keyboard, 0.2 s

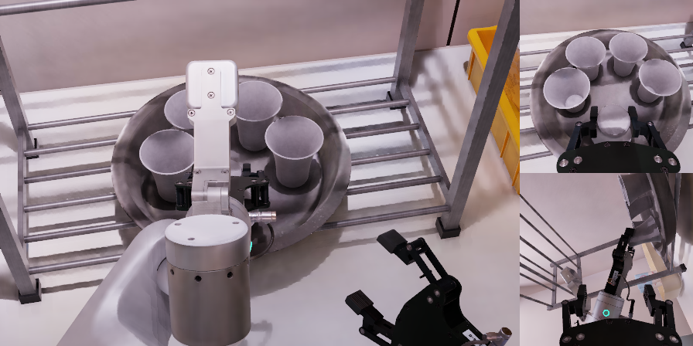R 103 601 373, -63 -1 78, -29 93 -22, 69. L -35 640 515, 0 56 83, 100 -3 1, 36. Camera 782, 0 78 63, 100 0 0

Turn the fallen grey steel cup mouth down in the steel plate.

L> x36
